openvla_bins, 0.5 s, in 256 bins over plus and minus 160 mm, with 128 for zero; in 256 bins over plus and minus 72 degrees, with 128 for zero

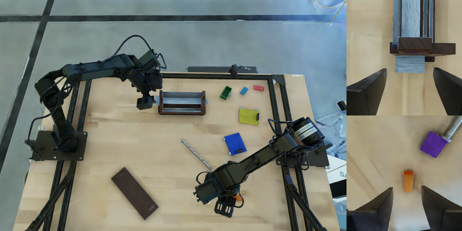R 216 288 918, 26 48 84, 34 -86 39, 32. L -86 -84 1055, 37 40 84, -2 91 -42, 54. Camera 1023, 0 -42 -91

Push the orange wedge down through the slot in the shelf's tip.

139 143 157 128 128 127 103 128 128 128 128 128 128 173
